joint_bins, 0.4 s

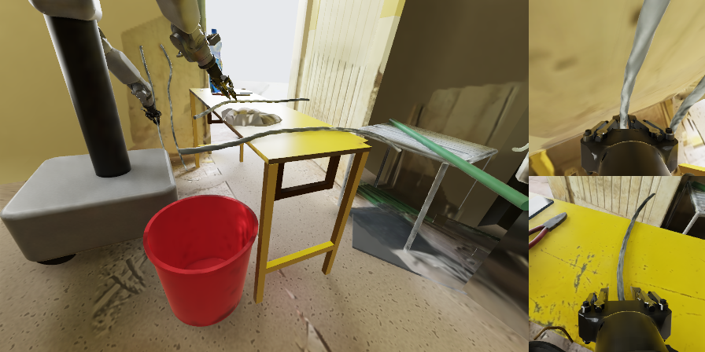R joints -9 51 -69 98 87 -12 45, 502 -59 32, 61 21 -77, 38 -93 5, 41. L joints 67 -67 -41 -36 -72 3 -17, 200 642 -263, 21 48 -85, 97 -24 10, 13. Camera 176 -1029 199, 42 78 -47, 90 -43 7

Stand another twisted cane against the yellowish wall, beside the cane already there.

128 132 128 120 128 129 124 120 128 128 128 128 128 128 128 0
